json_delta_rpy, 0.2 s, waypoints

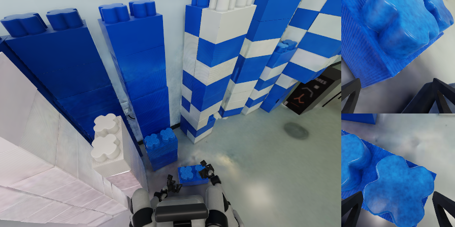R 370 -269 266, 55 24 -80, 47 -88 5, 88. L 291 -28 180, 41 -77 -49, -51 -64 58, 90. Camera -51 25 1546, 67 -3 -75, -7 -100 -3

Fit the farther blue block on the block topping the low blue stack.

{"right": {"position": {"x": -35.3, "y": -35.8, "z": -31.2}, "rotation": {"roll": 0.2, "pitch": 0.4, "yaw": 1.4}, "grip": 1.00}, "left": {"position": {"x": 1.7, "y": 2.9, "z": -1.3}, "rotation": {"roll": 0.6, "pitch": -0.5, "yaw": 0.5}, "grip": 0.99}}
